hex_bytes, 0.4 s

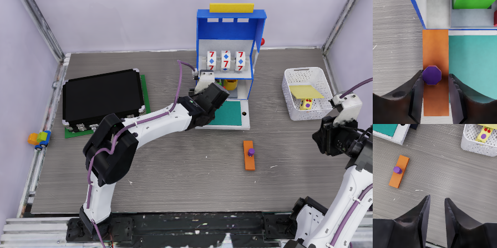R 346 720 370, -23 57 79, 96 0 28, 19. L 29 858 546, 0 65 76, 100 2 -2, 32. Camera 970, -2 87 49, 100 2 0

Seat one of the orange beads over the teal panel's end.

800800800800800800C807FF7FF8007FF803809C04
